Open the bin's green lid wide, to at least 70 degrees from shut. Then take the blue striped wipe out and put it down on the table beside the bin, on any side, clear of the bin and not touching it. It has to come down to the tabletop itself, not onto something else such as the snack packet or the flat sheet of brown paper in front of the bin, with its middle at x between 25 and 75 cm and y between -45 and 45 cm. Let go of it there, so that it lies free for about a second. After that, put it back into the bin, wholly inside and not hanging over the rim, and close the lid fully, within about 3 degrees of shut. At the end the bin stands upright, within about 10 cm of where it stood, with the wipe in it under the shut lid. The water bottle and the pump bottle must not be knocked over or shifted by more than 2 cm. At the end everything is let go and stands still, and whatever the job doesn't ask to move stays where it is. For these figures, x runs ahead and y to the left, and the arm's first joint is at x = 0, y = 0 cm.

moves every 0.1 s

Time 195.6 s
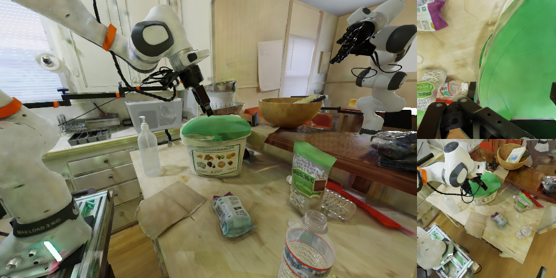C520 R499528392538592501481507598085e371446334

R501500491502495499460
R502500483503489497460
R502500473506483495460
R499500465507479494460
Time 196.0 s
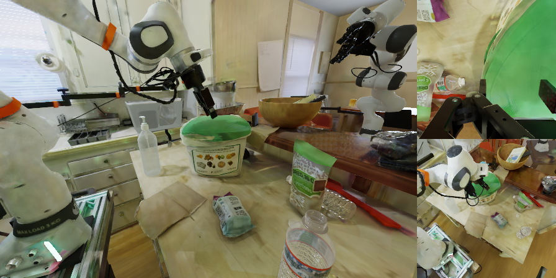C520 R502528388540591508472505596059e370446331

R495501463508477494460
R492501464508476493460
R491504469508476493460
R491507474508476493464
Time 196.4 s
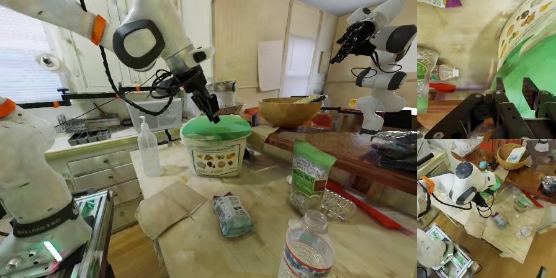C520 R503529376542588523451500587022e368448322

R491512480509476493473
R492516485509475493483
R493521490509475492492
R494524493509475492500
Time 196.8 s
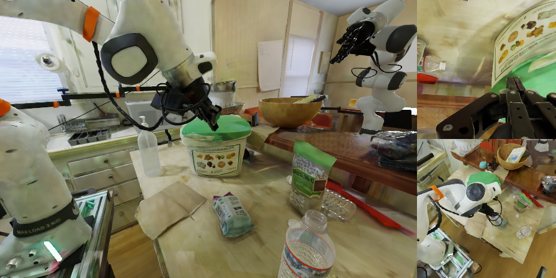C520 R503534370539584539432498574000e369450311

R494528498509475492500
R494529501509476492500
R495520503507482494500
R495517504507485494500
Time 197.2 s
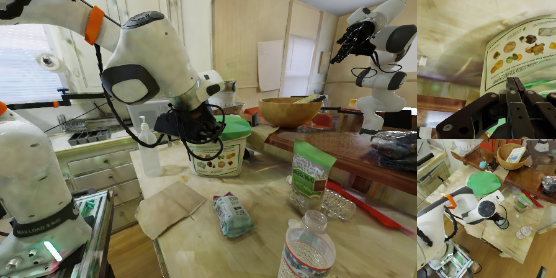C520 R503543368534579551418498558000e376452302

R496514504507486494500
R497514504507486494500
R497512503507488495500
R498508503506490495500
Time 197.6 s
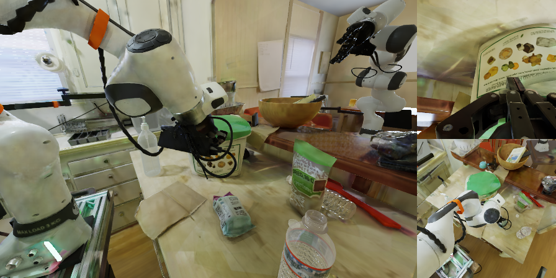C520 R502549368529576558412498547000e381455297

R499505503506492496500
R500504503506492496500
R500504503506492496500
R501503502505493496500
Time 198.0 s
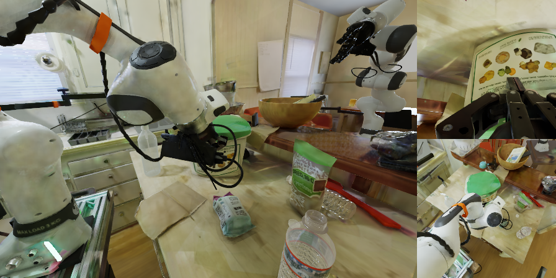C520 R501552369527574561409499541000e384457293

R502501502505494497500
R502497502504496497500
R502495502504497498500
R502494502503498498500
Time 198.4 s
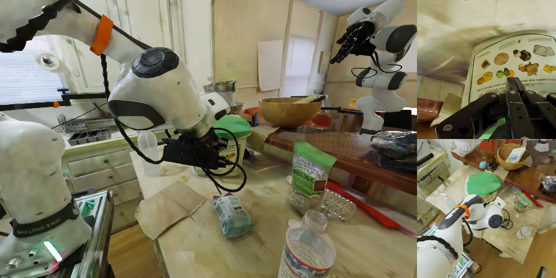C520 R501554369526573563408500538000e385458291

R502494502503498498500
R502495501503498498500
R502495501503498499500
R501496501
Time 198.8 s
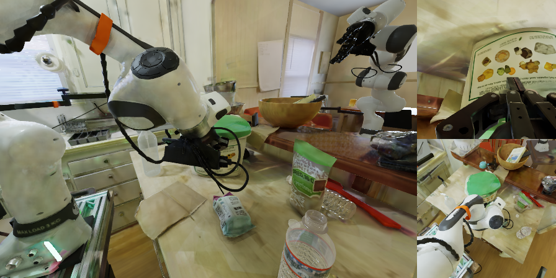C520 R502553369526572565407500537000e385459290

R500498501
hold
hold
hold
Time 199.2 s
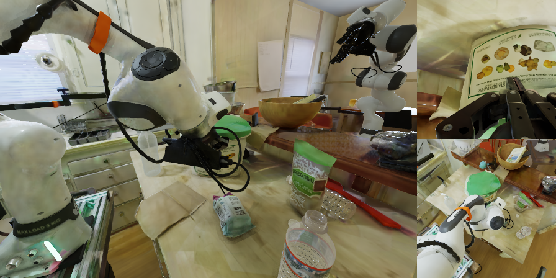C520 R502552369526570566407500536000e385460289

hold
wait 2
R500503508
R500506517
R501508524
